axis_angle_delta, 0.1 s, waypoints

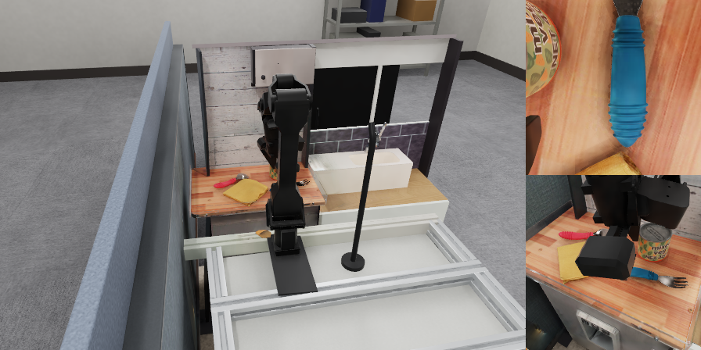R 270 -38 63, 11 -14 -98, -97 -21 -7, 86. Camera -715 174 677, 84 -14 -52, -16 -99 0

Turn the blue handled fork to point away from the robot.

position: 0.5 -0.9 -1.4; rotation: 0.86 -0.06 -0.51 0.3; gripper: 3.8
